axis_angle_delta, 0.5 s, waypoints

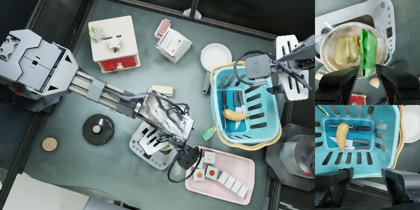R 156 -256 193, 8 4 -100, 93 35 9, 46. L -54 15 98, -1 28 -96, -81 56 17, 32. Camera -119 -10 719, 22 6 -97, 27 -96 1

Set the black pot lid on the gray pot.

right position: -0.1 0.0 0.0; rotation: -0.35 -0.90 0.25 0.7; gripper: 4.6
left rotation: -0.82 0.26 -0.51 0.4; gripper: 4.7
